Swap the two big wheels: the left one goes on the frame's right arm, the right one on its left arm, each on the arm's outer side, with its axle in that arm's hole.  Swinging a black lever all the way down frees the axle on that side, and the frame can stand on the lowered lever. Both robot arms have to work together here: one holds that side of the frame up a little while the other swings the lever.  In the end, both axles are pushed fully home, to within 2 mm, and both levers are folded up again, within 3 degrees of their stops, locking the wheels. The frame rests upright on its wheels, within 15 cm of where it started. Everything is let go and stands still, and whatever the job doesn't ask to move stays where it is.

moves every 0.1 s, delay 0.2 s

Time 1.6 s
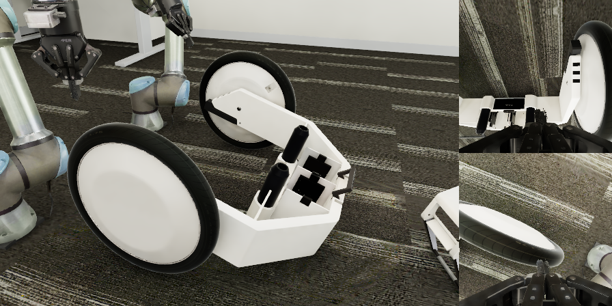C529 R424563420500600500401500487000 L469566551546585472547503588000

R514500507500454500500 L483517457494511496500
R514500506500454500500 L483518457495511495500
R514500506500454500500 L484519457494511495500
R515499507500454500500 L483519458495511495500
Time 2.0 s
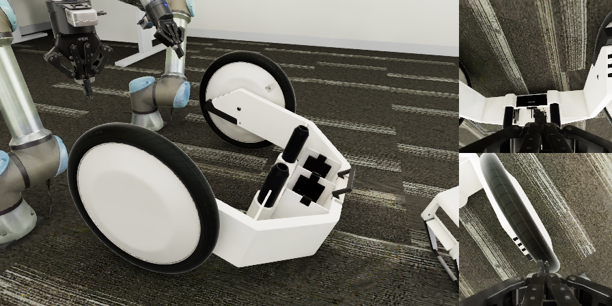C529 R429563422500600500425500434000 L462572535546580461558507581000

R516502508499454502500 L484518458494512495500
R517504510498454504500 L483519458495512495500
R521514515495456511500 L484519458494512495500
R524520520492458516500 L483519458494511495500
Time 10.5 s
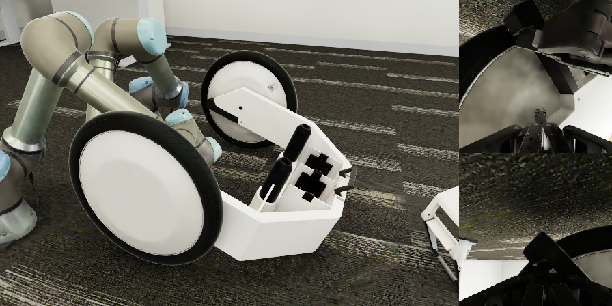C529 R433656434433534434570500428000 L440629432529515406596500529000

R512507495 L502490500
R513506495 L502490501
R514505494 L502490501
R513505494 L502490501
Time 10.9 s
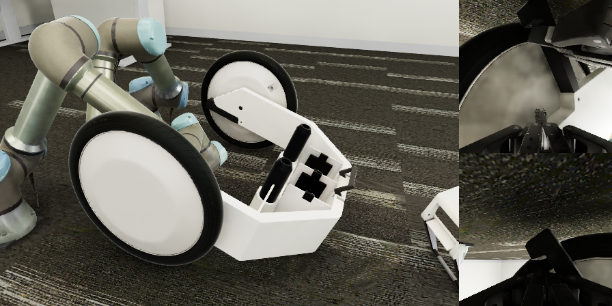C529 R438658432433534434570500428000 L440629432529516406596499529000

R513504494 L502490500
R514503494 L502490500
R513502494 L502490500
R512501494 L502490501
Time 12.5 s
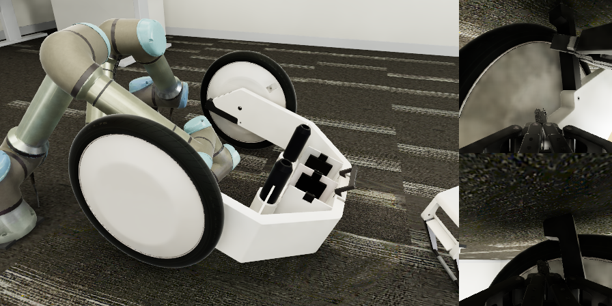C529 R447659428432534434570500428000 L440630432529515406596499529000

R500502504 L502497500
R501502504 L502498500
R501502503 L502500500
R501502503 L502501501
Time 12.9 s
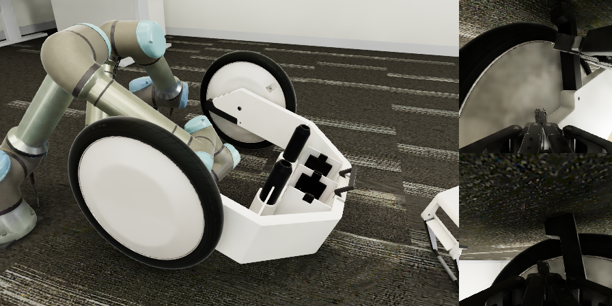C529 R447659429433534434570500428000 L439631431529515405596500529000

R500502504 L501503501
R500501503 L501503501
R500501503 L501503500
R501501503 L500502500
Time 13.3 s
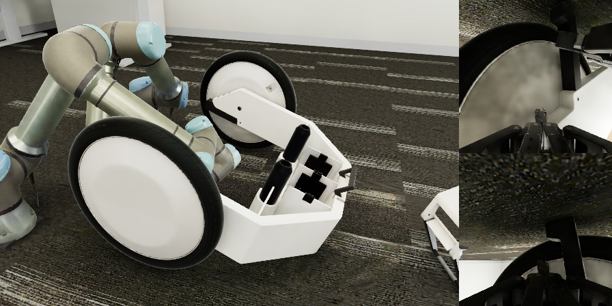C529 R447660430433534434570500428000 L440632432529514405596500530000

R501501503 L500503500
R500501503 L500503500
R500501502 L500503500
R500501502 L501501501
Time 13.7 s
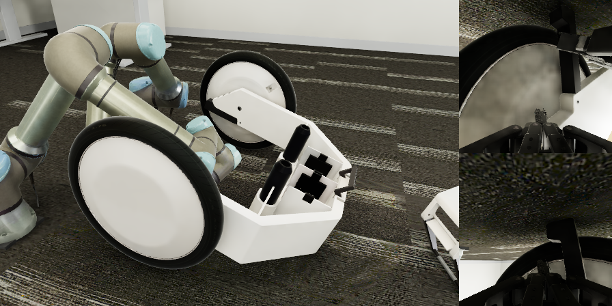C529 R448660431433534434570500428000 L440633432529514405596500530000

R500501502 L501500502
R500501502 L501500503
R500501502 L501499503
R500501502 L502499503
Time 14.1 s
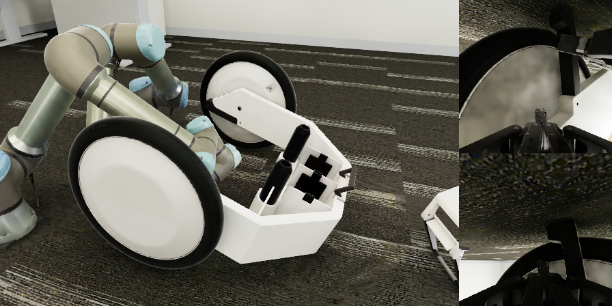C529 R448660431433534434570500428000 L440634432529514405596500530000

R500501502 L502498503
L502498503
R501501501 L501498503
L501498502
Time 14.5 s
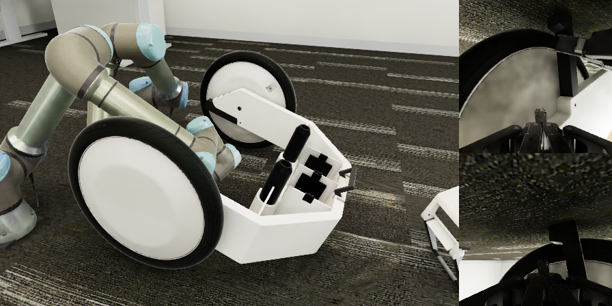C529 R448661432433534434570500428000 L440634433529514405595500530000

L501498501
L501497501
L500497501
L500498501
hold
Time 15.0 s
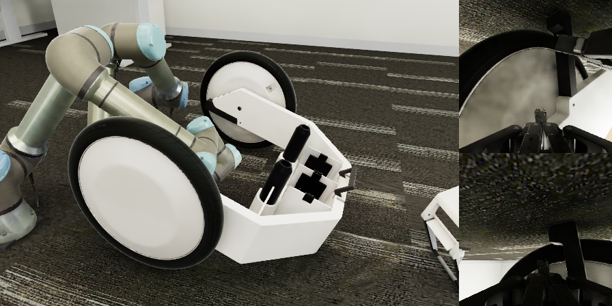C529 R448661432433534434570500428000 L441634433529514405595500530000

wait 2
R512486516504497497500 L493496520505497502500
R523472532508494493500 L486491539510493505500
R533461544511491491500 L482487555513490507500
R532462544511491490500 L484487555512488507500
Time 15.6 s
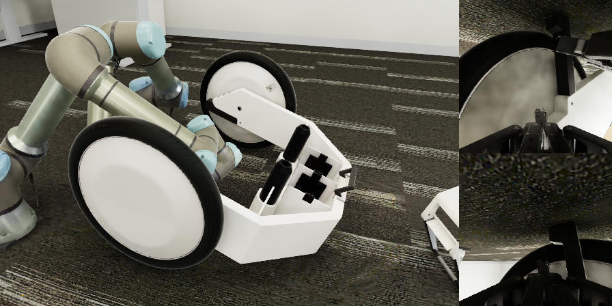C529 R450659435434537434571501430000 L439633437531517407595501532000

R533467547515491489500 L490487556511486508500
R532472550519491486500 L494486556511484508500
R531481551524492484500 L502485556509481509500
R528488551526493483500 L506485557509479509500
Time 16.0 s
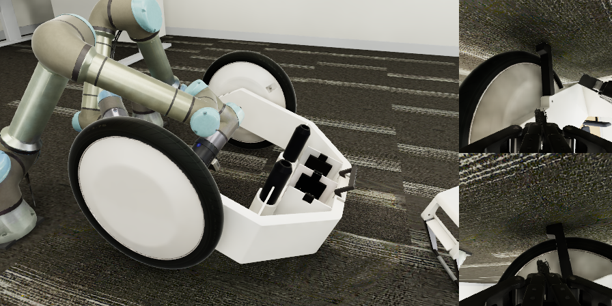C529 R462646452448555435579502438000 L434628457543535416589503546000

R525494549528494484500 L512485556507476510500
R523496548529493484500 L515484556507475510500
R523497547529494484500 L517485555506474509500
R523497546529494483500 L517484556507474509500
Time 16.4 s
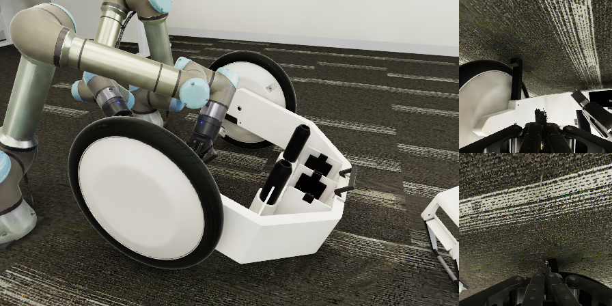C529 R472643470467583455584504446000 L437623478558549435572506569000

R524497546528494484500 L517484556506474509500
R523496546529494484500 L517484555506474509500
R523496546529494485500 L519486555505476506500
R522496545530494486500 L521486554505477504500
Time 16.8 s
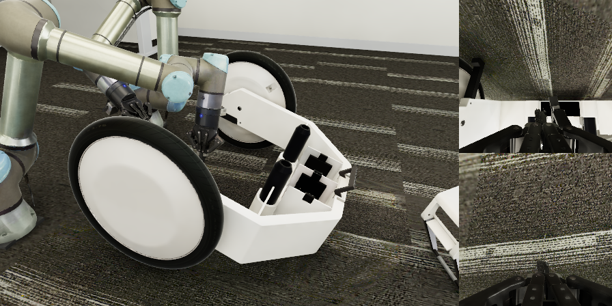C529 R480642488488598486589505455000 L443618498569561461545506589000

R522497544530492488500 L524488554504479501500
R521497543531491490500 L525489553503479500500
R521498542531490492500 L527491552502482496500
R520500540531490493500 L528491551501483494500
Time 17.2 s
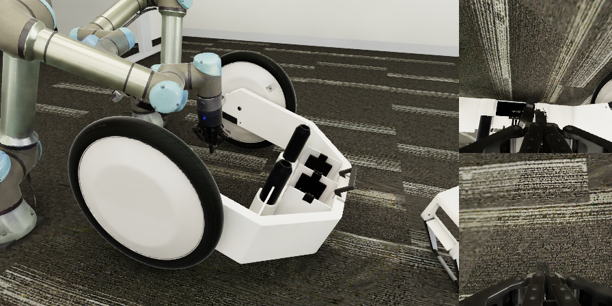C529 R489641505504597524594505465000 L451613518574566486517502598000

R520501539531490494500 L530492551501485492500
R519500539531490494500 L532493551501485491500
R519500539531490494500 L532494550501486489500
R520498539531490493500 L533494550501486488500
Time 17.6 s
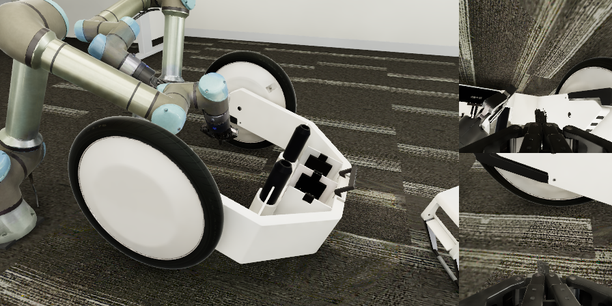C529 R496641520506579560598508480000 L462610537580560503496500600000

R519499538530489493500 L532494550501487488500
R519498538530489494500 L533494550501487489500
R512499524519493496500 L520496531501492493500
R506500511509498498500 L509498513500496497500
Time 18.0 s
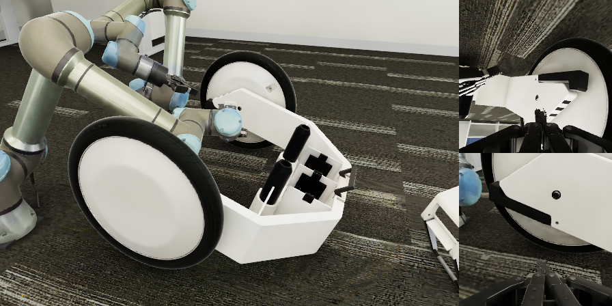C529 R503641535502550587600504496000 L473608556586548518479500598000

hold
hold
hold
hold
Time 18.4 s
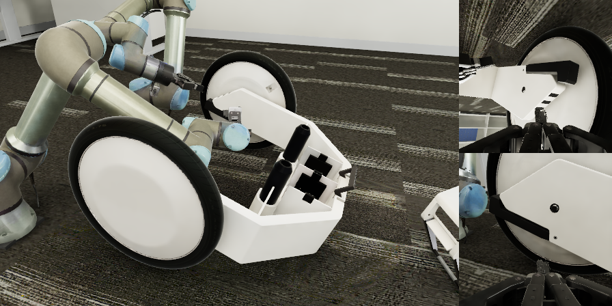C529 R505640539499539592600502500000 L477607561587544523474501596000

L508510514
L516520528
L523528539
L523527538
L512522526
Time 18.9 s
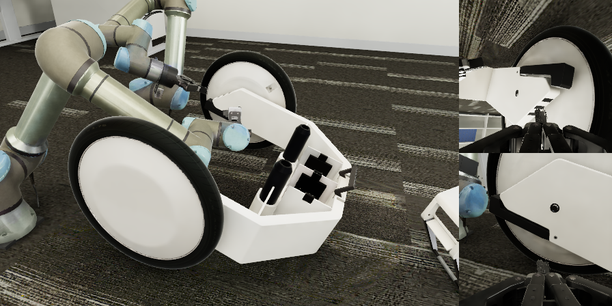C529 R505641539499539592600502500000 L481611567587544523474501596000

L500516513
L492512503
L492512503
L492514503
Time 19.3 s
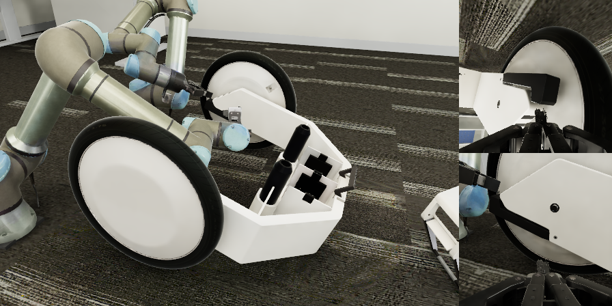C529 R505641539499539592600502500000 L484619575587544523474502596000

L492515503
L492523503
L492529503
L494541502
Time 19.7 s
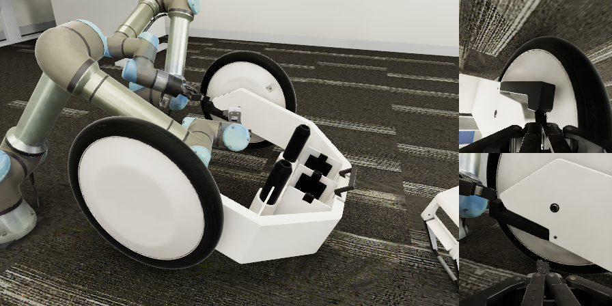C529 R505641539499539592600502500000 L481624576587544523474502596000

L497546501
L501554499
L503556497
L510556495
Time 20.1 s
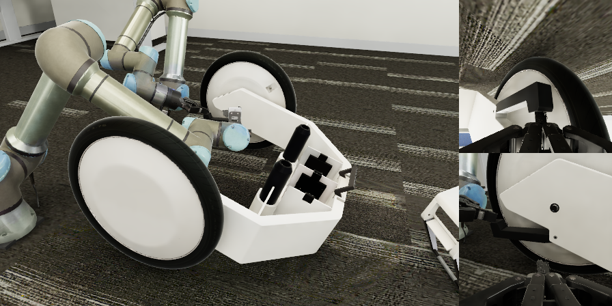C529 R505641539499539592600502500000 L479639577587545523474502596000

L516554493
L520544492
L520536492
L517500493502500494500
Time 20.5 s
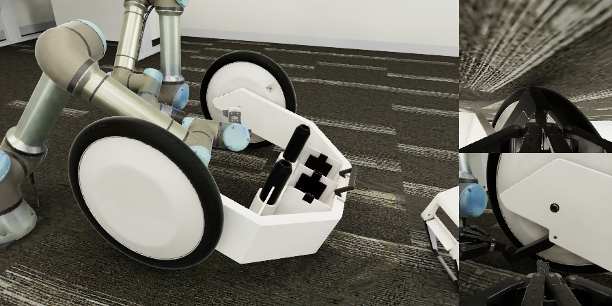C529 R505641539499539592600502500000 L483658575586545523474502596000

L514471495503500489500
R491510514 L512451494503500487500
R483520528 L512454494503500488500
R476528540499499501500 L516461496503499489500
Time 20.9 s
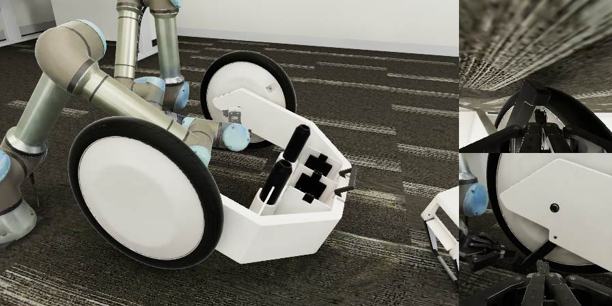C529 R505641539500539592600502500000 L489657572590537524474501596000

R476528540 L518466497503500489500
R476529539 L520470498503500490500
R475530539 L519470497503500490500
R483523538 L512481498501500494500
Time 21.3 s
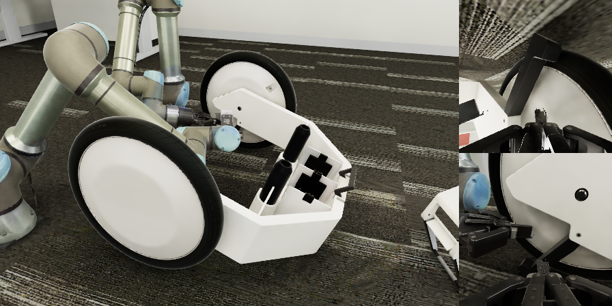C529 R497649552499539592600502500000 L495643571594523526473501596000

R490515537 L505492499
R499507533
R502504531
R503501519
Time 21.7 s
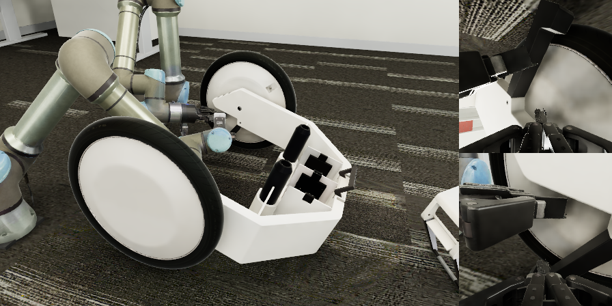C529 R492657565499539592600502500000 L499637570595516526474502596000

R501501509
hold
hold
L500498500
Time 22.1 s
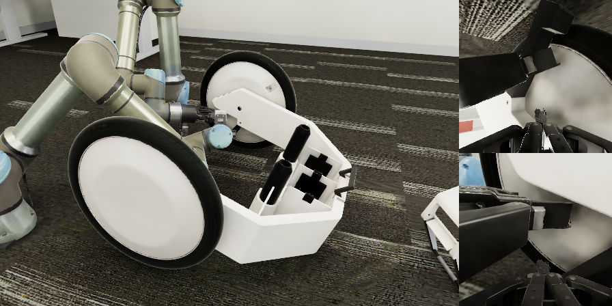C529 R493657571499539592600502500000 L499637570595516526474502596000

R499502501 L500496500
R500502501 L500494500
L500494498
R501501500 L500494497
L500493497
R499500500 L501492497
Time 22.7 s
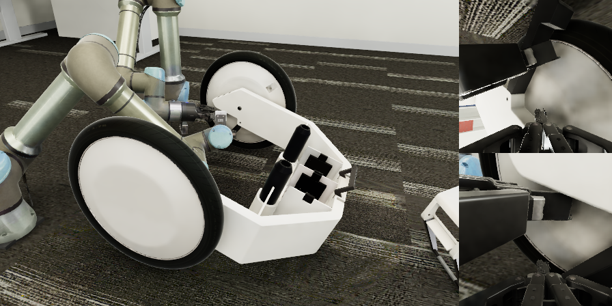C529 R493657572499539592600502500000 L499635570595516526474502596000

R499498500 L501492497
R498497500 L501493497
R498496501 L500493497
R498496501 L500493497
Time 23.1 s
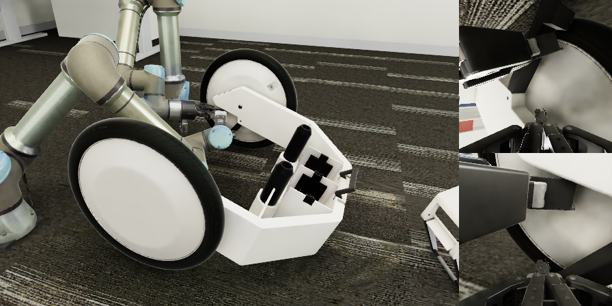C529 R492658571499539592600503500000 L499633569595516526474502596000

R498496501 L500492497
R499495500 L501493497
R498496500 L501492496
R499496501 L501492496
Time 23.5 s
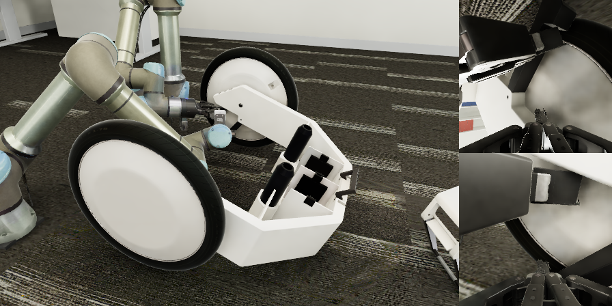C529 R492657572499539592600503500000 L499631569595516526474501596000

R498496501 L500491495
R502501499 L500494496
R506506497 L500496497
R511510495 L501498498
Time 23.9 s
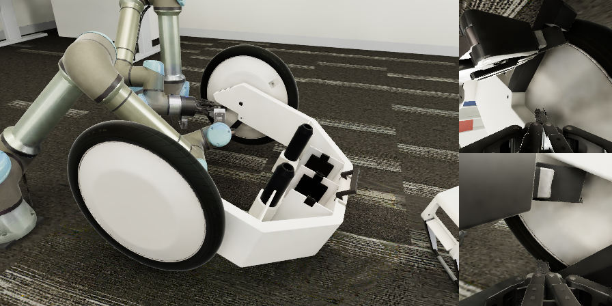C529 R492655572499539592600502500000 L499629568595516526473501596000

R513510494 L501498498
R512508494 L501498498
R513506494 L500499498
R515505493 L500499498
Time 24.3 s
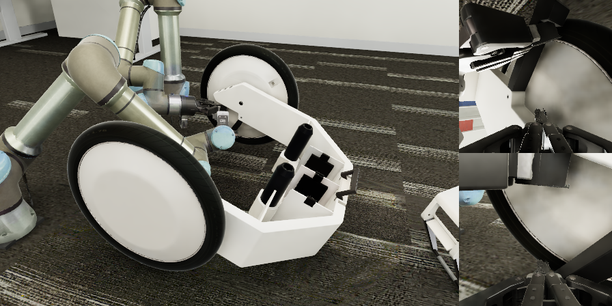C529 R495658570498539592600503501000 L499628568595516526473501596000

R515505493 L500499498
R515504493 L500499498
R514503493 L500499498
R513502494 L500499498
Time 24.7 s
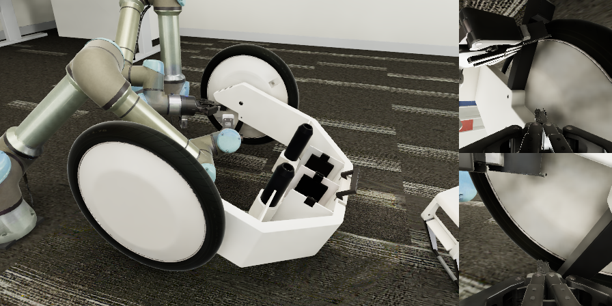C529 R500660569498540592600503501000 L499628568595516526473501596000

R513501494 L500499498
R513500494 L500499498
R510500495 L500499498
R508499495 L500499498
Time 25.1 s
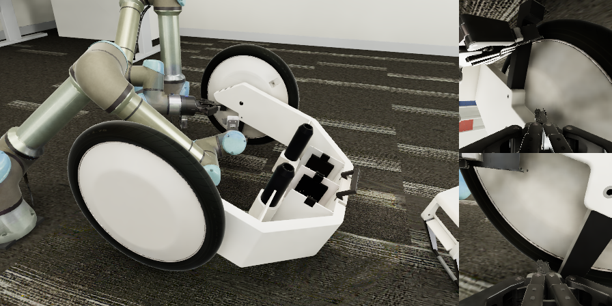C529 R504661567498540592600503501000 L499628568595516526473501596000

R508498496 L500499498
R507496496 L501499498
R503495498 L501499498
R500500500 L500500500
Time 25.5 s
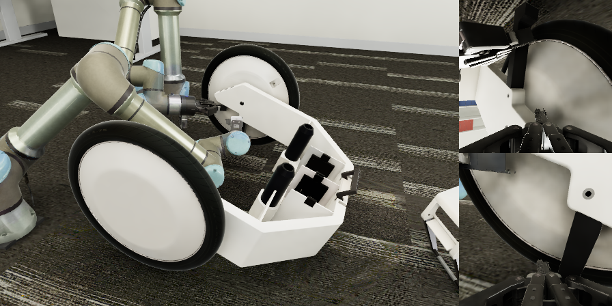C529 R507660566498540592600503501000 L499628568595516526473501596000

L500500500
hold
hold
hold
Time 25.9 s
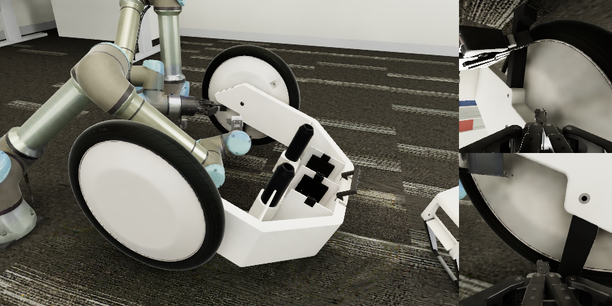C529 R507660565499540592600502500000 L499629568595516526473502596000

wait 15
L501499499
L501498498
R501500499 L501497497501500500500
L501496496
R502499498 L501497497
R502498498 L500499498
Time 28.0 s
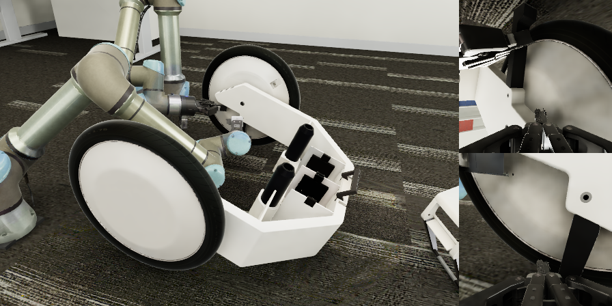C529 R507660565499539592600503500000 L499628568595516526473501596000

R502497499 L500499498
R500495500 L500499498
R497495501 L500501499
R494495501 L500502499
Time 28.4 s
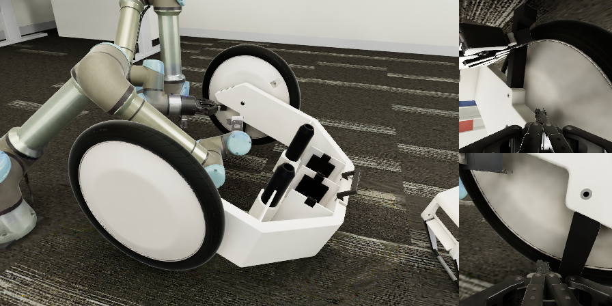C529 R507660565498539592600503500000 L499628568595516526473501596000

R492497502 L500503500
R495497502 L500502499
R497498500 L500503500
R499499497 L500504500
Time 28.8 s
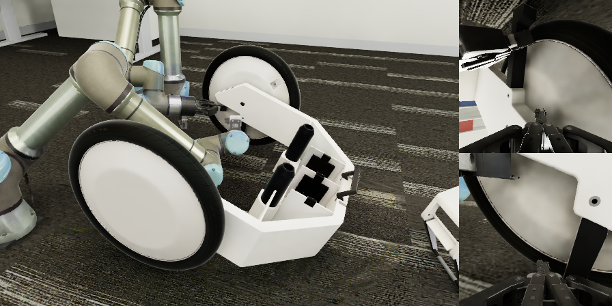C529 R505659566498539592600503500000 L499629568595516526473501596000

R498500495 L500505500
R499501494 L500505500
R500499496 L500503499
R500499497 L500503499
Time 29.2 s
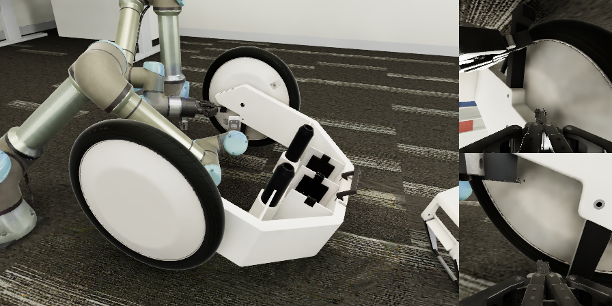C529 R504660565498539592600503501000 L499630568595516526473501596000

R500499497 L501504499
R499499496 L500504500
R500499496 L500504501
R500499496 L500504501
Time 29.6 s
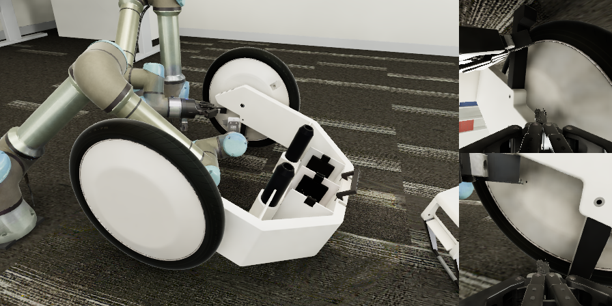C529 R504661564498539592600503501000 L499631568595516526474501596000

R500499497 L500504501
R500499497 L500504501
R500498497 L500502500
R500498497 L499502499
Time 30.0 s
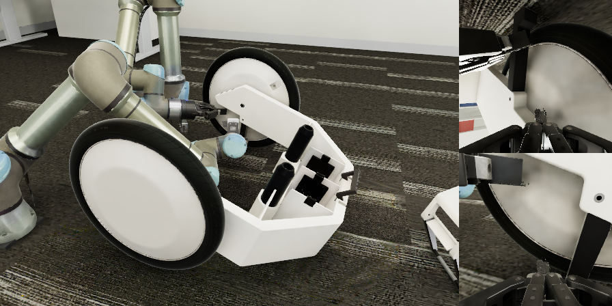C529 R503661563498539592600503501000 L499632568595516526474501596000

R500498498 L499501498
R500498498 L499501498
R501498498 L499501498
R501498498 L499501499
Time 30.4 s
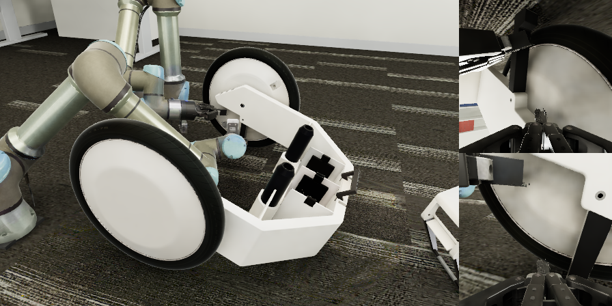C529 R503662563498539592600503501000 L499633567595516526474501597000

R501498498 L499501499
R500499498 L499501498
R500499498 L499501498
hold
